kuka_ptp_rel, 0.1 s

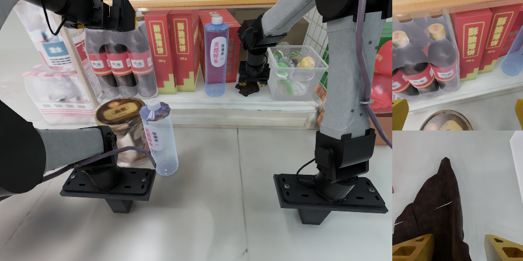R joints 19 114 72 -24 16 27, 438 -142 27, 47 -11 -87, -19 -98 3, 43. L joints 14 41 58 -50 23 14, 235 246 295, 85 -18 -50, -21 -98 0, 93. Camera -264 5 410, 74 8 -67, 8 -100 -4

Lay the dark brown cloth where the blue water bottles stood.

R: PTP_REL {A1 0.16, A2 -0.45, A3 -0.20, A4 0.02, A5 0.10, A6 -0.21}
R: GRIP(44.3)
L: GRIP(93.8)
